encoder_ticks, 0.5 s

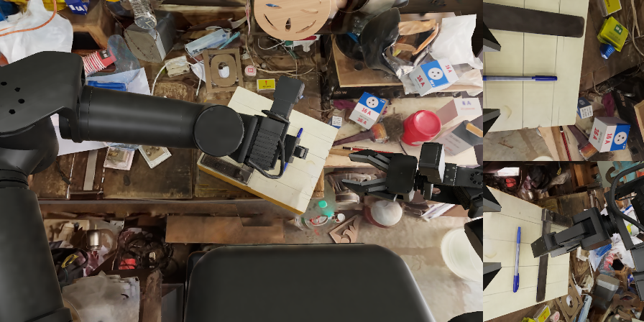R joints 35 -49 -19 -136 -26 27 55, 309 -201 170, 30 81 -51, 94 -34 0, 53. L joints -91 24 -112 -111 143 11 48, 378 -74 122, 24 -36 -90, -42 -88 24, 60. Camera 151 37 792, 28 0 -96, 0 -100 0
2447,1495,1828,503,1750,2353,2673,53,1011,2318,769,785,3675,2172,2596,60

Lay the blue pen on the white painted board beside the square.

done
